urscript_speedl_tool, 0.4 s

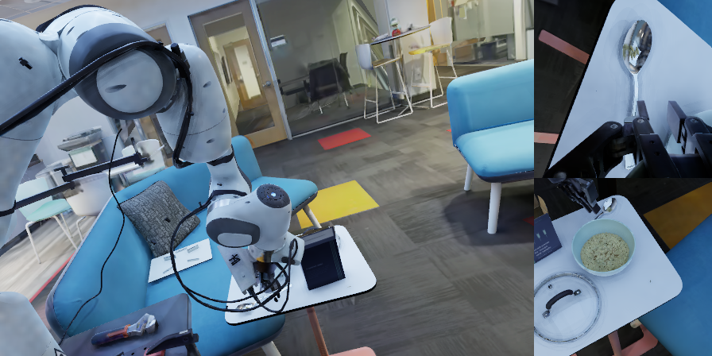R -175 546 740, -34 87 37, -38 -48 79, 21. Camera 601, -9 32 94, 96 28 0

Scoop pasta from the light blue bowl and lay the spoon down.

speedl(in_tool([0.011, 0.038, -0.072, 0.01, 0.00, 0.01]), a=5)
rq_move(192)
